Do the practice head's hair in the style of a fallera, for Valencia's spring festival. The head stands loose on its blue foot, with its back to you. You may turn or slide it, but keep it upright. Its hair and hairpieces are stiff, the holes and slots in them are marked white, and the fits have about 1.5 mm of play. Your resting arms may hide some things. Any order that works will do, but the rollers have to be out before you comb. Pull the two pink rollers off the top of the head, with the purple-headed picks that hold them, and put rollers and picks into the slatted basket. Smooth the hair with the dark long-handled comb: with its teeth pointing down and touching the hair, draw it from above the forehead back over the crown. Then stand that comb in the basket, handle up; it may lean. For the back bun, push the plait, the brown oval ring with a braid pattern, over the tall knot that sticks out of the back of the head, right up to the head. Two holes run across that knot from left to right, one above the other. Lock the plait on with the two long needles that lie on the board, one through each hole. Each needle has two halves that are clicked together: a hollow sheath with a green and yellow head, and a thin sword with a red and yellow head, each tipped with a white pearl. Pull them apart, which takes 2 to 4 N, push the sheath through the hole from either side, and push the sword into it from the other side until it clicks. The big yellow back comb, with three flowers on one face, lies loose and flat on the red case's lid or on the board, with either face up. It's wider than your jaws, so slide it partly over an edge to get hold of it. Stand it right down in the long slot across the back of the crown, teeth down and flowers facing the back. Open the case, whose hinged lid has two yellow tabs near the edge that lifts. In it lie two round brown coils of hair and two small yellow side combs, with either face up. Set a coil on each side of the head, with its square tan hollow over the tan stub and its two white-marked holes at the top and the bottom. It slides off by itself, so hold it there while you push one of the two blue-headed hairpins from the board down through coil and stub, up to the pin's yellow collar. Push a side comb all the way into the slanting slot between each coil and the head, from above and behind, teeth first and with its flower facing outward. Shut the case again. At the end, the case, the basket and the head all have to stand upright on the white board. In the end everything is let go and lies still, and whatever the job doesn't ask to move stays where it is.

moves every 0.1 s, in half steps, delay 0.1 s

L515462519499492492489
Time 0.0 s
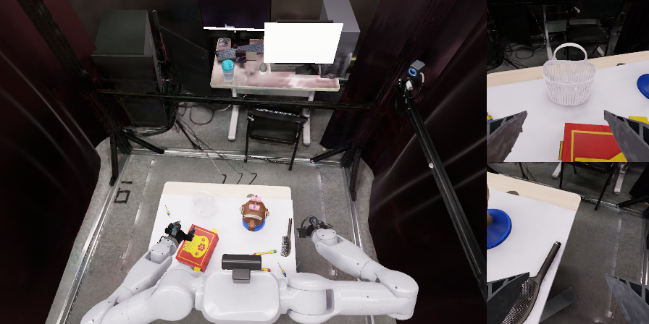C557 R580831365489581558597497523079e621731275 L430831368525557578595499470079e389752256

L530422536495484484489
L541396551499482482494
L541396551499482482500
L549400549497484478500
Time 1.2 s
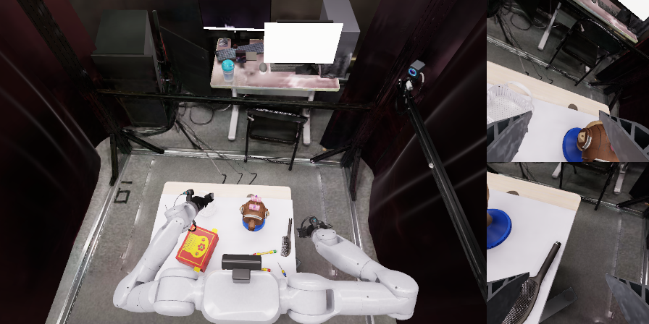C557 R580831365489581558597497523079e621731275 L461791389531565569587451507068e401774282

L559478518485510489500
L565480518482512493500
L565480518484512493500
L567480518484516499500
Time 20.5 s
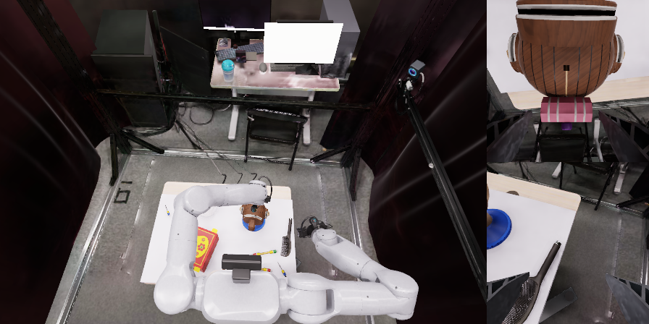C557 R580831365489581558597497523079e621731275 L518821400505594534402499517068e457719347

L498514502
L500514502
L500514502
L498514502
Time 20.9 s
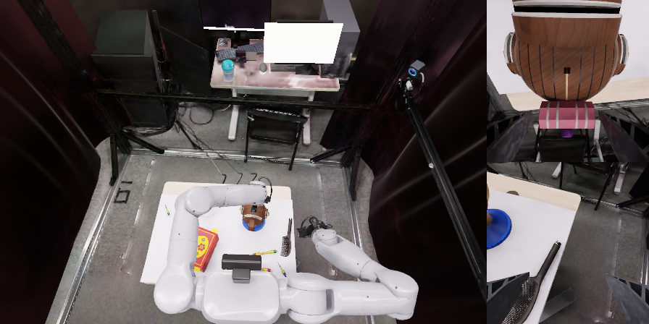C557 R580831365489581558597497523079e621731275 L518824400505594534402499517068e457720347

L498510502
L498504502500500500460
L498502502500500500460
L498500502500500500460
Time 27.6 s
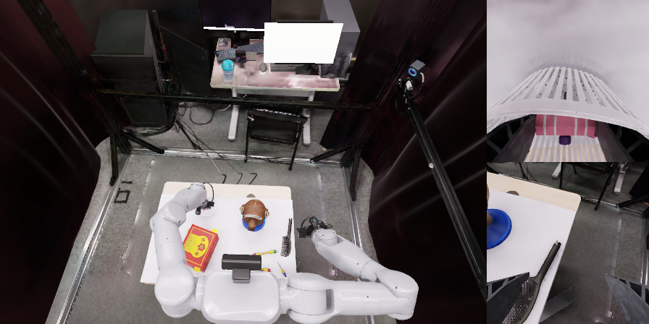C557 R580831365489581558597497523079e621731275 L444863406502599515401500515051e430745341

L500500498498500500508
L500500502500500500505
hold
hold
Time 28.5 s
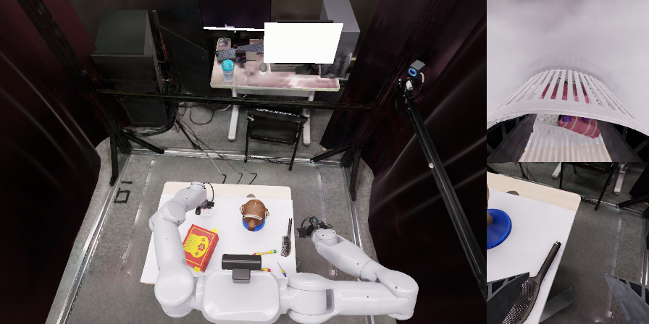C557 R580831365489581558597497523079e621731275 L444860405502599513401500515059e428741341

L502436506
L502436504
L502436504
L506432498505494490478
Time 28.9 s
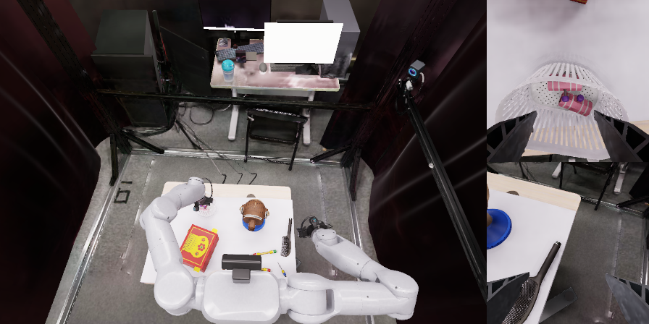C557 R580831365489581558597497523079e621731275 L443849405502599513401500515059e422733340

L510424495507490480478
L511428489510486473487
L513432489514482469500
L515438483514482467500
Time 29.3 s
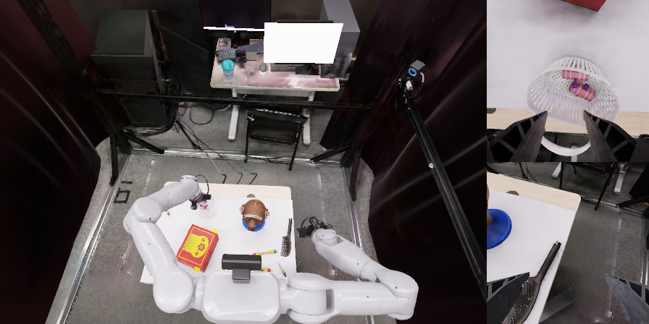C557 R580831365489581558597497523079e621731275 L445836403515597519401513508036e411724335

L515438483512482465500e426492433
L515436483512482465500e431500429
L513436485514482467500
L513438483514482467500
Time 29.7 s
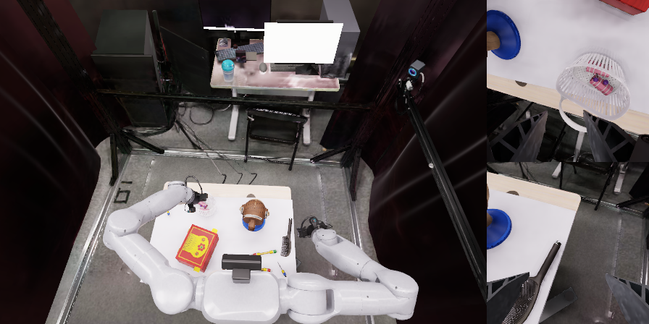C557 R580831365489581558597497523079e621731275 L448824399534589531407536498036e397722322

L515436483512482467500
L513436483512482467500
L513436485514482465500
L511438483514482467500
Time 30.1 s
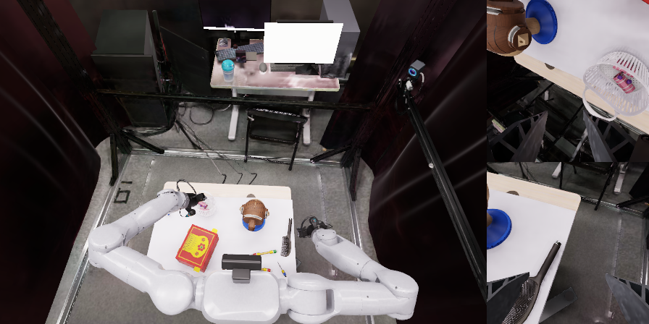C557 R580831365489581558597497523079e621731275 L451812396549576544419558491036e388722308

L511438483512482467500
L513436483512482467500
L511438483512482467500
L513438481514482467500
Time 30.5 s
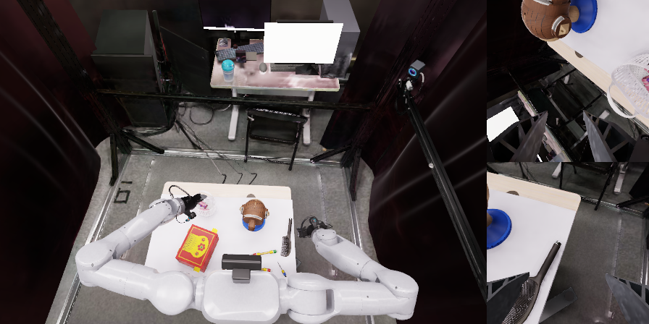C557 R580831365489581558597497523079e621731275 L454800392559558557436576488036e383724295

L511440481512482467500
L511442479512482467500
L509442481512482467500
L507470484505490480500
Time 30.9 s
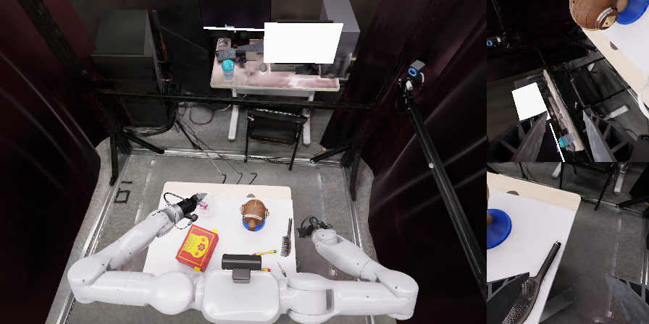C557 R580831365489581558597497523079e621731275 L456787389562537569458590490036e381726285

L500494494
hold
hold
R494510502496504502460
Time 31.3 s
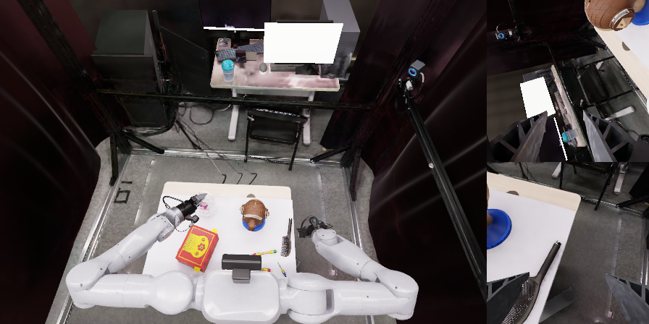C557 R580831365489581558597497523079e620732275 L457785387562533571463592490036e380727282

R490522503492508505460
R486526507492508505468
R485524509494510506487
R483524509492510505500
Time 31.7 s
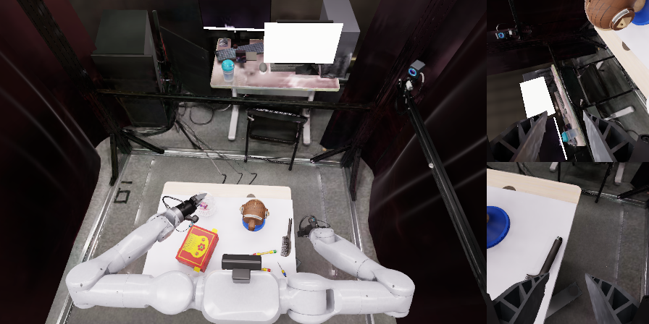C557 R578835366489584554598501518035e620736277 L456785387562533572463592490036e380727282

R487522507492508505500
R487520509494508506500
R487524507494508506500
R484526507492508505500
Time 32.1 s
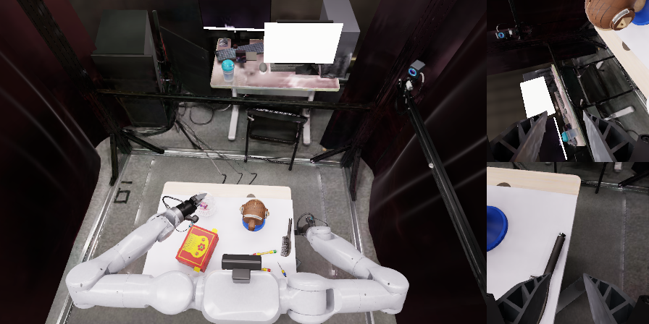C557 R576840366489586549599506511033e619741279 L456785387562532572463592490036e380727282

R486526507492510505500
R483524509492510505500
R487520507494508506500
R486520507494508506500
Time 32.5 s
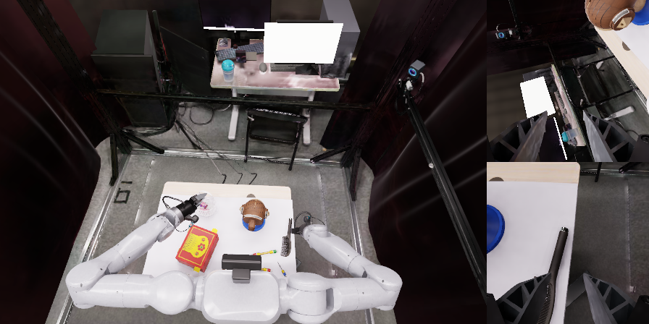C557 R573846367489589544599510503033e616747283 L456785387562532572463592490036e380727282

R487524507492508505500
R484524507492508505500
R487522507494508506500
R487520507494508506500
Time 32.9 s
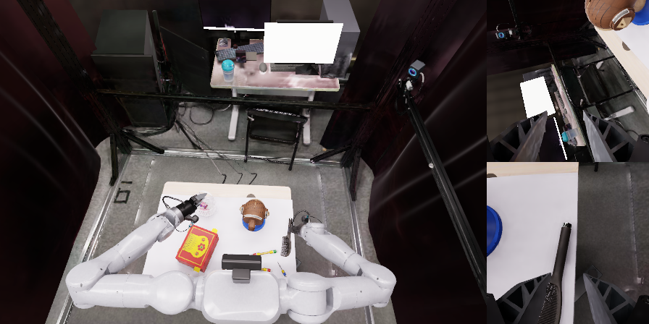C557 R571850368488591540599514497033e614751285 L456785387562532572463592490036e380727282

R489518507494508504500
R489514507496506504500
R490514505496504504500
R492514503496504504500
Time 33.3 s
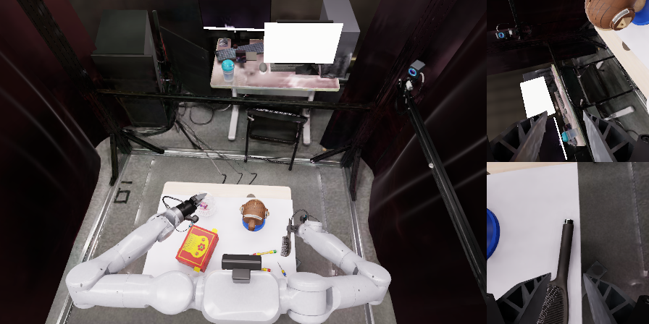C557 R569854369488592537598516492033e612755287 L456785387562532572463592490036e380727282

R492512503496504502500
R494510504496504502500
R494508506496504504500
R496508506
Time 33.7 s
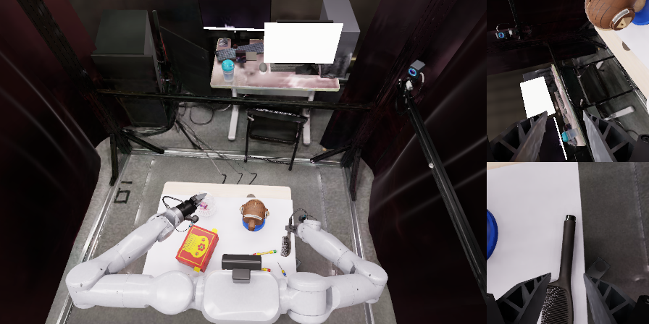C557 R568856369487593534598518489033e611757288 L456785387562532572463592490036e380727282

R496508504498504502500
R494508502
R496508504496504502500
R496508504
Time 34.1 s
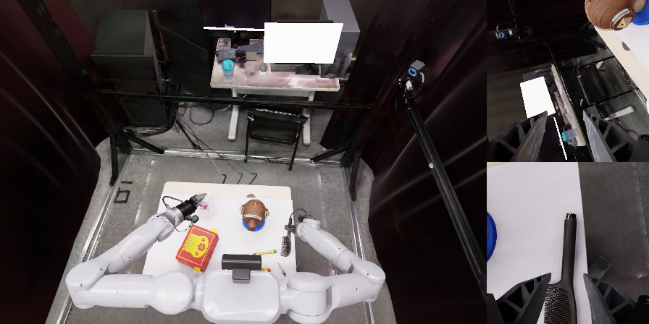C557 R567858369486594532597519486033e610759289 L456785387562532572463592490036e380727282

R496506506498502502500
R496508504498504502500
R496508504
R494506504498502502500
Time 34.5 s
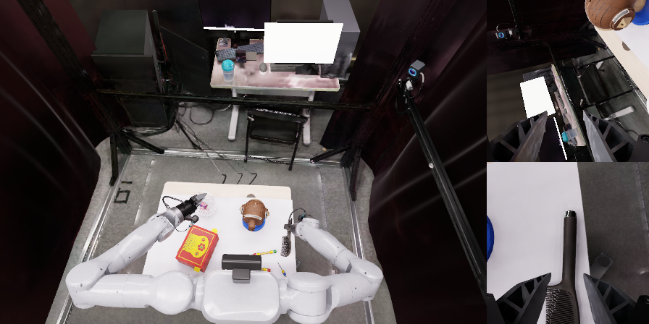C557 R566860370486594531597520484033e609760290 L456785387562532572463592490036e380727282

R496508502496504502500
R496508504
R496504504
hold
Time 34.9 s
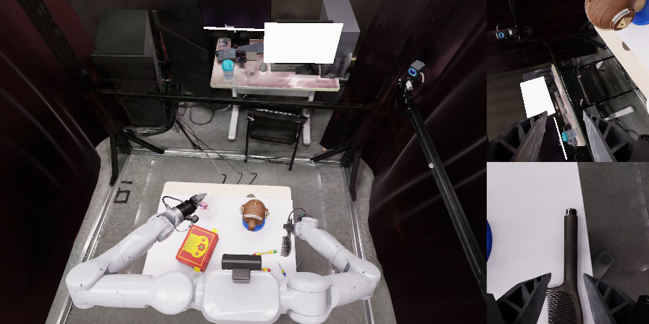C557 R565861370486595529596520482033e608761291 L456785387562532572463592490036e380727282

hold
hold
R500508502
R500516502
R498518502
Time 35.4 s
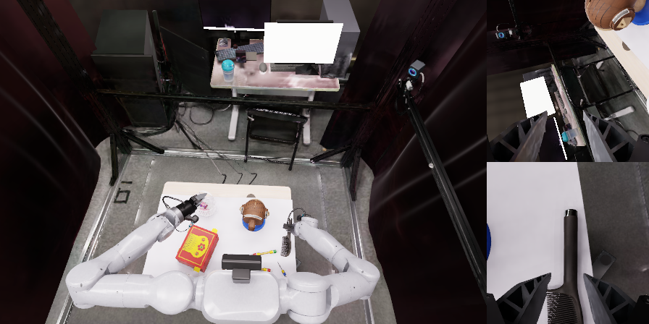C557 R565863370486595529596520481033e607762292 L456785387562532572463592490036e380727282

R496516502
R496516502
R498514502
R498512502
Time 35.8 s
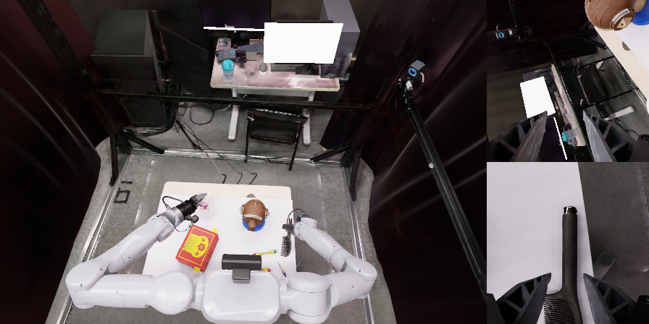C557 R565865371486595529596520481033e606764292 L456785387562532572463592490036e380727282

R498512502
R496510502
R498506500
R498506500
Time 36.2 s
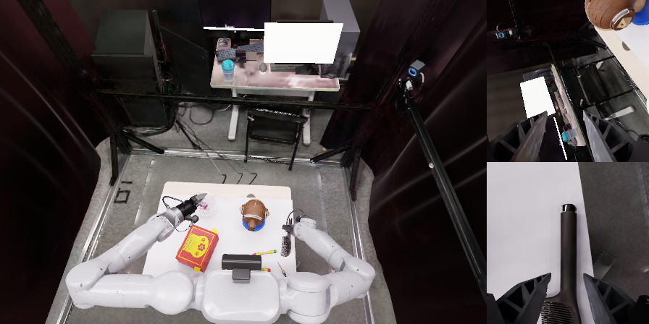C557 R565867371486595529596520481033e605765293 L456785387562532572463592490036e380727282

R500508500
R498510500
R498510500
R496510500
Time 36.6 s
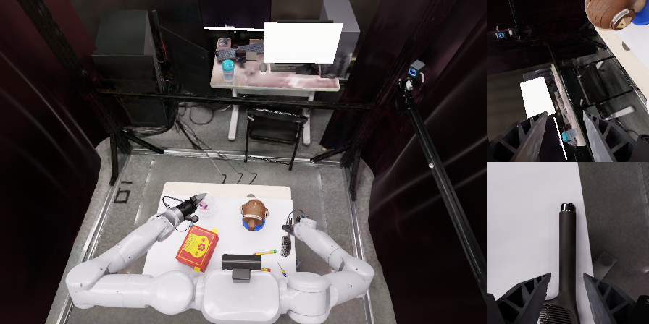C557 R565869371486595529596520481033e604765293 L456785387562532572463592490036e380727282

R498510500
R498510500
R498510500
R498510500
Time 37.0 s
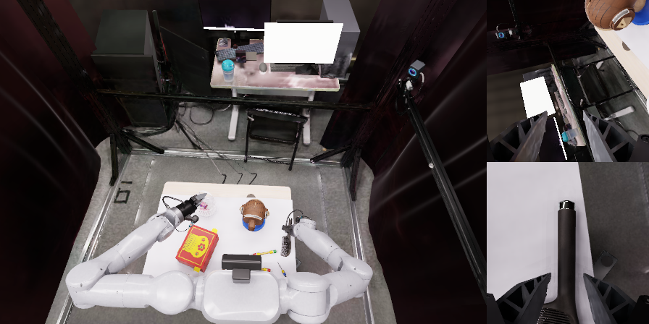C557 R565870371486595529596520481033e603766294 L456785387562532572463592490036e380727282

R498506500500498502468
R498504500500498502468
R500502500500500500482
R500500500500500500483
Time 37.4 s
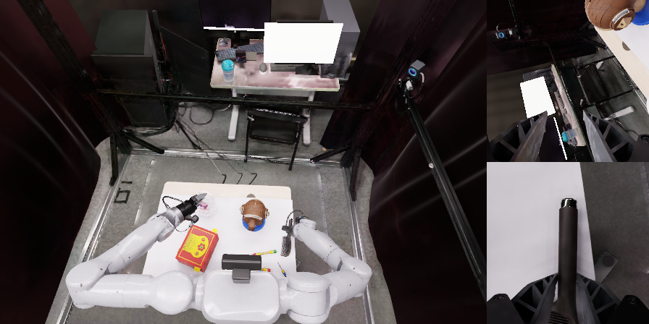C557 R565871371485595529596521482018e603766294 L456785387562532572463592490036e380727282

R500500500500500500483
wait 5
R498470502502498498490
R498440502
R489422513509488493490
R483422521515478485490
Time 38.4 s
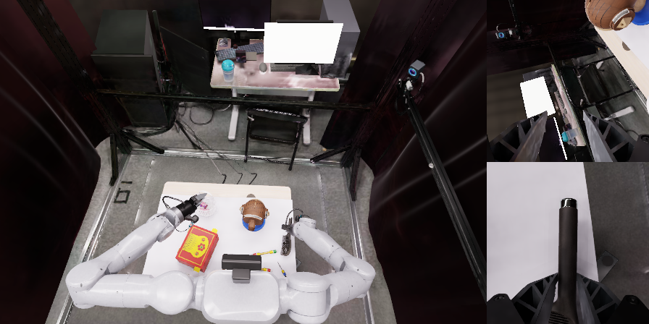C557 R564864372486594530597519484018e605764293 L456785387562532572463592490036e380727282

R470432524517472483490
R470444522517472481490
R468448522519472481490
R466450522519472483490
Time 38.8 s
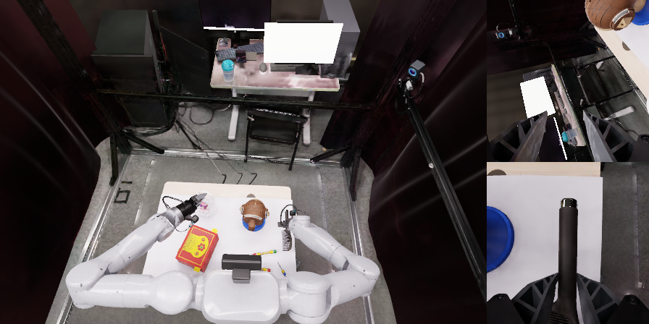C557 R559852376492592539600507504018e607760294 L456785387562532572463592490036e380727282

R468450522517472483490
R470450522517474481490
R468448522517474481490
R464450522517472483490
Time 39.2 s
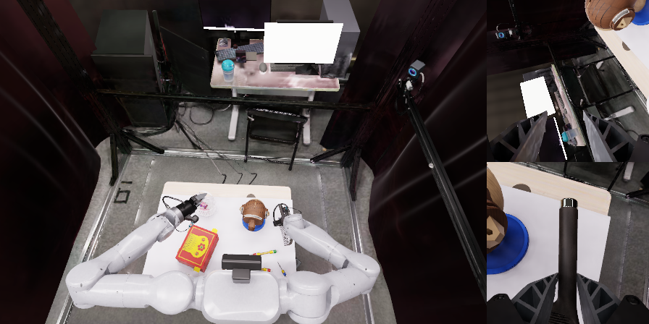C557 R553842381496587549597491524018e608759296 L456785387562532572463592490036e380727282

R464448524519472483490
R464450522517472483490
R463450520517472481490
R462450522517472481490
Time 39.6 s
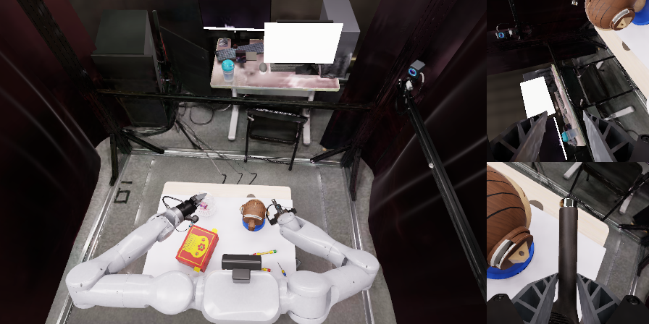C557 R547832385497580559588474540018e607758299 L456785387562532572463592490036e380727282

R462452522517472483490
R462450524517472483490
R464450522517472483490
R462450522519472483490
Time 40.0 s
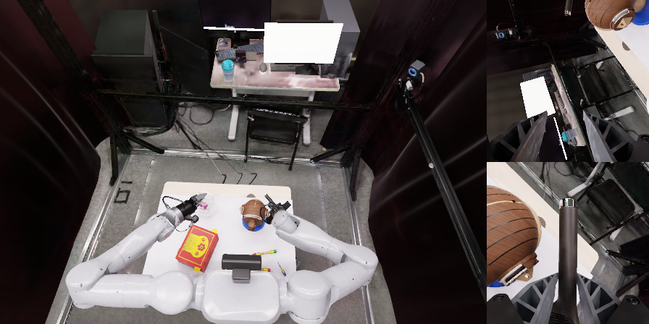C557 R540822390495573568574457552018e606755302 L456785387562532572463592490036e380727282

R464452522519472481490e498470530
R461454519517472481490e498466534
R458454523517470481490
R456460525517472481490
